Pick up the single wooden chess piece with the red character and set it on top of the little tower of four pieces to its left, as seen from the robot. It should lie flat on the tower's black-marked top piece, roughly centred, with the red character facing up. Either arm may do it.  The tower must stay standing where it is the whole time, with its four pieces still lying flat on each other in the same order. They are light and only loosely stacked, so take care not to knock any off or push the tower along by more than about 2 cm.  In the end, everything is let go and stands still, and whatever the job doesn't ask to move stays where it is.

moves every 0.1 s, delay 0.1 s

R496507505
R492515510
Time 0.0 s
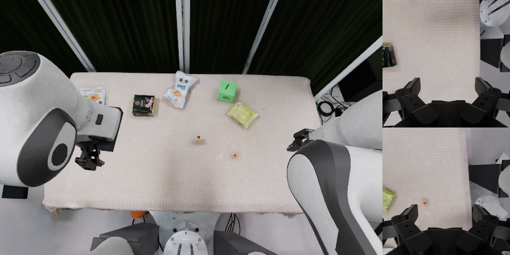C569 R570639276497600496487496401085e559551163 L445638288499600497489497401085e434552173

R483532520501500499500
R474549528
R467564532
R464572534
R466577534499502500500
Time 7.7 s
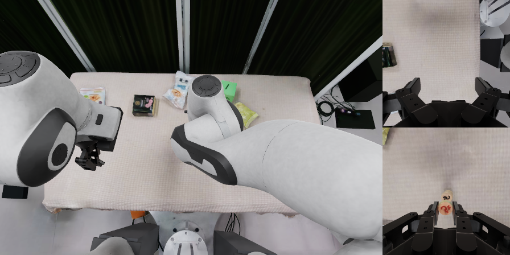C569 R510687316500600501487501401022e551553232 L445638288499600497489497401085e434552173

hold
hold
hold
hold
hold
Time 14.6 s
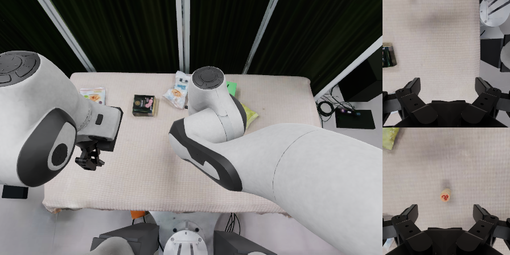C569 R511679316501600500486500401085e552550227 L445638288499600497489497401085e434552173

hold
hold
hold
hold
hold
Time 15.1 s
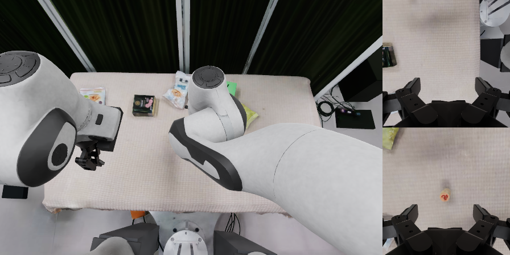C569 R511679316500600500486500401085e552550227 L445638288499600497489497401085e434552173

done
